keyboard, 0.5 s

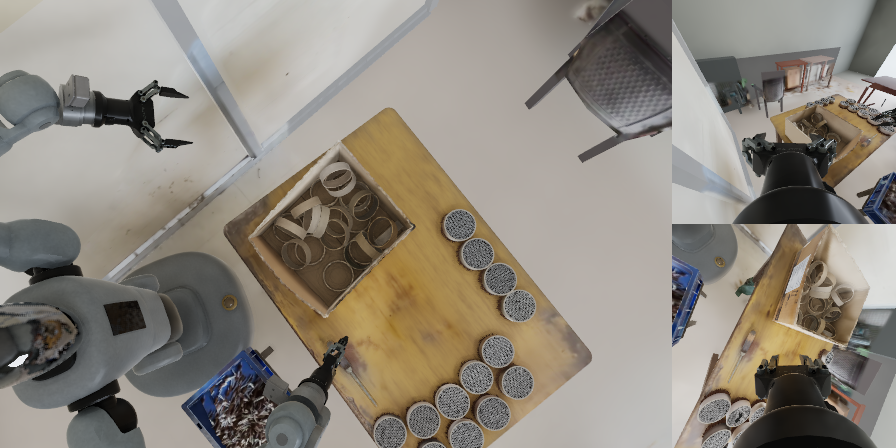R 11 1176 -141, 36 83 43, 31 -54 78, 49. L -314 951 357, 80 59 10, 13 0 -99, 101. Camera 1391, 0 99 14, 100 0 0

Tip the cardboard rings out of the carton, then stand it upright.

R> a36 r16 w103 k5 q14 l18
